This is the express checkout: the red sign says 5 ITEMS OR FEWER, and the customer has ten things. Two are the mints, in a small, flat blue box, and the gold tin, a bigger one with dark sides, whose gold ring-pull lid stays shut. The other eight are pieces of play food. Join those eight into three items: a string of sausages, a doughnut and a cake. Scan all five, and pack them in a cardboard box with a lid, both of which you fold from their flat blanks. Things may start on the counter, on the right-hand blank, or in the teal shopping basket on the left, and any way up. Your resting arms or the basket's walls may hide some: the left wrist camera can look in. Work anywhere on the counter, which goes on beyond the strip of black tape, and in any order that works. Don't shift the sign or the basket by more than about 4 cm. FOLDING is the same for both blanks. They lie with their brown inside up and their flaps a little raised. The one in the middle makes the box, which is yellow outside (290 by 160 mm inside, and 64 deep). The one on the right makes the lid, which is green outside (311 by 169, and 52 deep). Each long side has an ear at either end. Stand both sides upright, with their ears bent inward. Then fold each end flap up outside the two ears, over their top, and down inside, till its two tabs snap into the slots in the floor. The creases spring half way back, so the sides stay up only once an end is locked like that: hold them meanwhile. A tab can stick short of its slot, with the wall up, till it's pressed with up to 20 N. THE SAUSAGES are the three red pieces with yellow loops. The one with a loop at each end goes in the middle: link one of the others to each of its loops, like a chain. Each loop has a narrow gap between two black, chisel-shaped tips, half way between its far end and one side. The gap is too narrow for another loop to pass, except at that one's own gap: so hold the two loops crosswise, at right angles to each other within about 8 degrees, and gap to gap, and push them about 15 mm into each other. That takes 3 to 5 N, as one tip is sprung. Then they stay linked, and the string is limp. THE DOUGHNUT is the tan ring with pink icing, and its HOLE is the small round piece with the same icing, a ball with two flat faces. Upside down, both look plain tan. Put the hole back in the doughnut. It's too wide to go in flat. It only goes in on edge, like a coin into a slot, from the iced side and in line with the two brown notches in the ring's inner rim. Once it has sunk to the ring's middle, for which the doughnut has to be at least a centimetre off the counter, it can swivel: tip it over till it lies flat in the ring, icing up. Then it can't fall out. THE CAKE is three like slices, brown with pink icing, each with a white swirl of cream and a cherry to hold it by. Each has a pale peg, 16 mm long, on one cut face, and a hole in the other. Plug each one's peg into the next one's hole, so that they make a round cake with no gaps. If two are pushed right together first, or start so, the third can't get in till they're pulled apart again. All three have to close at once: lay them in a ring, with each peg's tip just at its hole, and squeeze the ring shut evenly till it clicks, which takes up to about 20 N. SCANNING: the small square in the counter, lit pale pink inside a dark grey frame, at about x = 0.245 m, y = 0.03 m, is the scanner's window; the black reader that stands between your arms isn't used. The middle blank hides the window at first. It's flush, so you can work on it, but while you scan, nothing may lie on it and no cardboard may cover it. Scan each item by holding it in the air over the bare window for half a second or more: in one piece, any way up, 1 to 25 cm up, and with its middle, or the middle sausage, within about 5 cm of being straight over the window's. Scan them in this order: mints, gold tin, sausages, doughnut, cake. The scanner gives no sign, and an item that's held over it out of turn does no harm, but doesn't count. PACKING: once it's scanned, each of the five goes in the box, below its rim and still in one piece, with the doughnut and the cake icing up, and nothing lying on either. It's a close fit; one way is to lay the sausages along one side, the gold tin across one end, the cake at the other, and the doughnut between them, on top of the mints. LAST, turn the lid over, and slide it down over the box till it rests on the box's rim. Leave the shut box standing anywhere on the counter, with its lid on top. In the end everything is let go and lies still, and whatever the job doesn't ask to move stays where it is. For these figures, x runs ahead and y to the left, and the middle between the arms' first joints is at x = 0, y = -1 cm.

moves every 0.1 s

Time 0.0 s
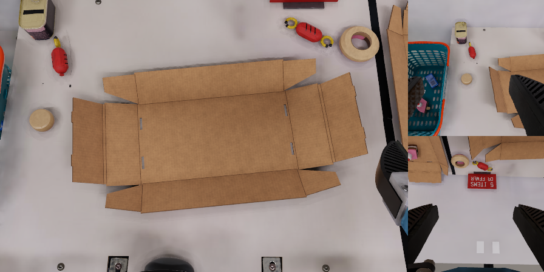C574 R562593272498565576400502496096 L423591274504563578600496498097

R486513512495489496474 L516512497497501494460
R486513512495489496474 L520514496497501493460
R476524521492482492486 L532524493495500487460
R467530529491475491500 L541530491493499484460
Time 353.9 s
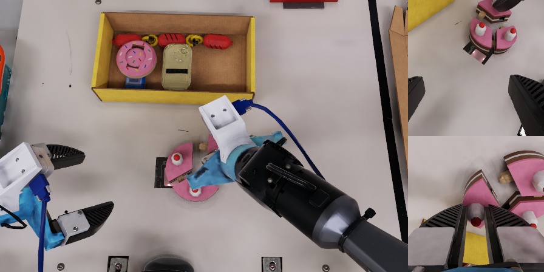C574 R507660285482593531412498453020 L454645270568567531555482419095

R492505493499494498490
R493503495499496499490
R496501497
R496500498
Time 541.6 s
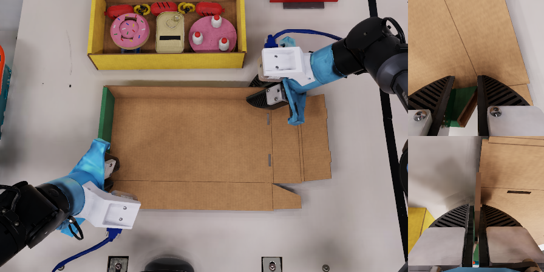C574 R522668318438578496505500400004 L453665277515593535461537416023

R505507509500506499497 L500504503500497497490
R505508508499506499497 L500503503500496497490
R505508507499506499497 L500503503500496497490
R506508507498507499497 L499502503500495497490
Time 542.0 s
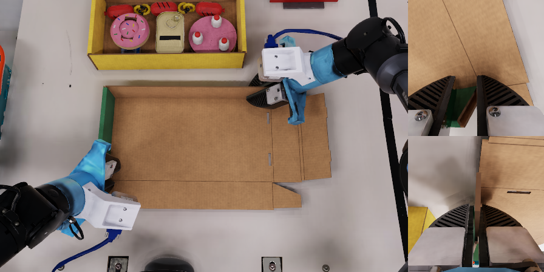C574 R522668318438578497506501400004 L454666276515593535460538416022

R506508507498507499497 L499502503500495497490
R506508507498507499497 L499501503500495497490
R505508507498507499497 L499501503500495497490
R505508507498507499497 L499501503500495497490
R506508507498507499497 L499502503500495497490
R506508507498507499497 L499501503500495497490
R506508507498507499497 L499501503500495497490
R506508507498507499497 L499501503500495497490
R505508507498507499497 L499501503500495497490
R505508507498507499497 L499501503500495497490
R505508507498507499497 L499501503500495497490
R506508507498507499497 L499501504501495497490
R506508507498507499497 L499501504501494496490
R506508507498507499497 L499501504501494496490
R506509507498507499497 L500501504502494495490
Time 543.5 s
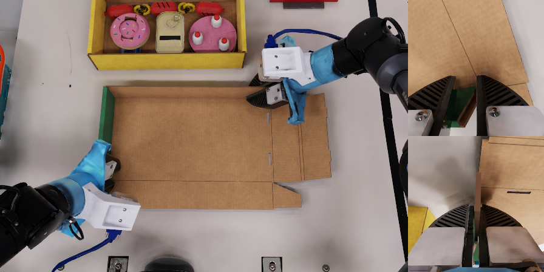C574 R522668318438578497506501400004 L454666276516592535460538417022

R505509507498507499497 L500501505502494495490
R505509507498507499497 L500501505502493494490
R506509507498507499497 L500501505502493494490
R505509506498506498497 L499500504502494495500
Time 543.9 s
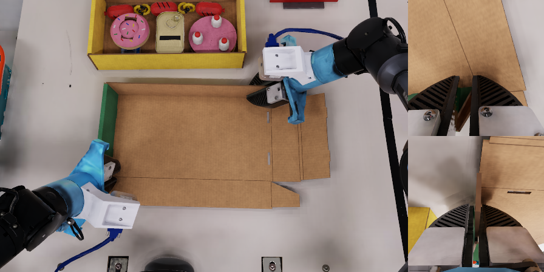C574 R522668319437578498505501400004 L454666277518591537464542416013

R505509505498506498497 L499500503501496497500
R505509505498505498497 L498500502500496498500
R505509505498505498497 L498500501500497498500
R505509505498505498497 L498500501500497498500
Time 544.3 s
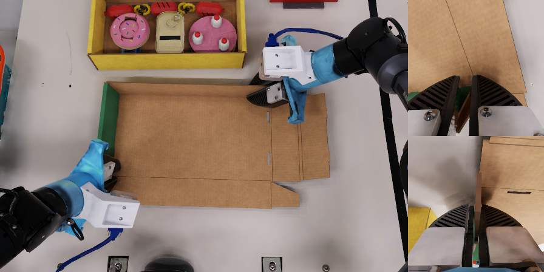C574 R522668319437578498504501400004 L454667278519590538465543416013

R505510504498505498497 L498500501500497498500
R505509504498505498497 L498500501
R505509505498505498497 L498500501
R505509505498505498497 L498500501
R505509505498505498497 L498500501
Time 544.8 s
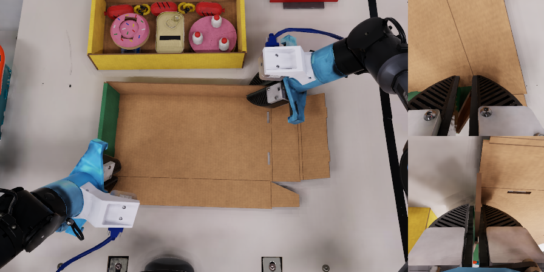C574 R522668319437578498504501400004 L454667278519590538466543416013

R505509505498505499497 L498500501
R505509504498505499497 L497500501
R505509504498505498497 L498500501
R505509504498505498497 L498500500
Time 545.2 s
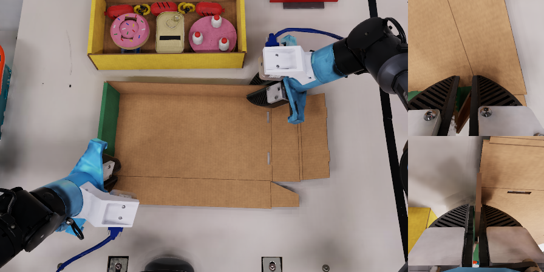C574 R522668319437578498504501400004 L454666278520590539467543416013

R505509504498505498497 L498500500
R505509505498505498497 L498500500
R504508504498505498497 L499499500498499499500
R504507504498505498497 L501498500497500498500
R504506503498505498497 L503498499497501497500
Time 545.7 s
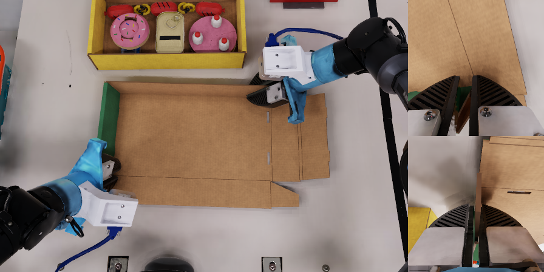C574 R522668319437578498504501400004 L454666278521590538467543416013

R503505503498505499497 L504497499496501496500
R503504502498505499497 L505497499496502496500
R503503502498505498497 L506497499496502496500
R502501502498505498497 L507497498496503496500
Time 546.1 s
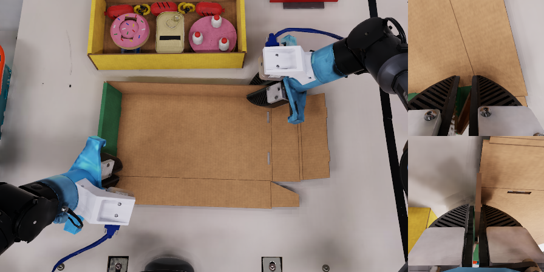C574 R522668319437578498504501400004 L455666278526590535467542415012

R502500502498505499497 L507497498495503497500
R502501501498505499497 L506498499496502498500
R502501502498505498497 L504499499497501499500
R502501502498505498497 L503499499
